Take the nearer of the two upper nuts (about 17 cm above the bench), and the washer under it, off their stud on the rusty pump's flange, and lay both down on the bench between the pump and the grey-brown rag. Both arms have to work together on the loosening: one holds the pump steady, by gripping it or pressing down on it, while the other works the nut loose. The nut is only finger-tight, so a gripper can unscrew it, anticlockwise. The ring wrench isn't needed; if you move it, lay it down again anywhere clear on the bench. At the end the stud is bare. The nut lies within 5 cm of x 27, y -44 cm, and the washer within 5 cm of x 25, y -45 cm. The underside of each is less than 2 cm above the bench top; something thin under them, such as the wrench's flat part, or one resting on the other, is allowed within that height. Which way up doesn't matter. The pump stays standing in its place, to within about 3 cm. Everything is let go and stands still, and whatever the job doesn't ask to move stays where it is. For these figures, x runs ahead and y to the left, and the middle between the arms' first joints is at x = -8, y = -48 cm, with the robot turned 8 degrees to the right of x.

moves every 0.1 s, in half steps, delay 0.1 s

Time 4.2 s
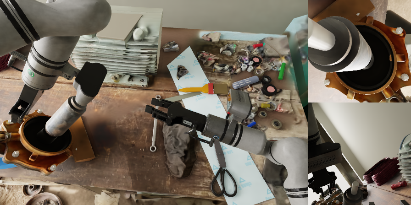C560 R493610314406499534528555579039e584616233 L420602300435573478490463407019e433538286

R474496496498486506500 L514492479482506505500
R476498500496486506500 L512492473477506506500e542490501
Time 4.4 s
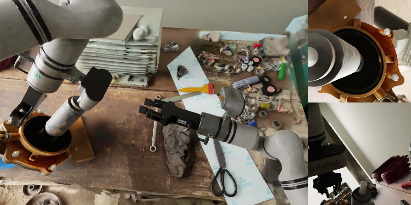C560 R491610313405497530523556579039e584615237 L421602298434571475489458410019e437537286

R472494496496486506500 L516494473477506506500
R480494494498490504500 L511496487488504503500
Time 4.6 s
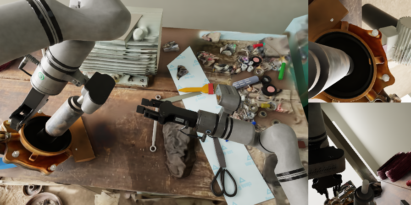C560 R488610313403496525518558580039e583614240 L422601295432567471488450414019e440537286

R486496499500492504500 L509496489490502503500
R488496499500494504500 L509494487488502503500
